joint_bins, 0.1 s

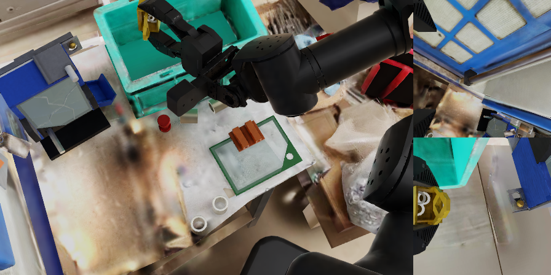R joints -9 -81 34 -131 -20 52 -33, 541 -419 216, 95 -24 -19, 12 -26 96, 53. L joints 136 39 -171 -117 -164 69 47, 265 227 540, 56 -11 -82, -18 -98 1, 108. Camera 178 19 1032, 16 -31 -94, -88 -47 0

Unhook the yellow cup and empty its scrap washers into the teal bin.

123 128 137 127 142 132 137 28 128 128 128 128 128 128 128 255
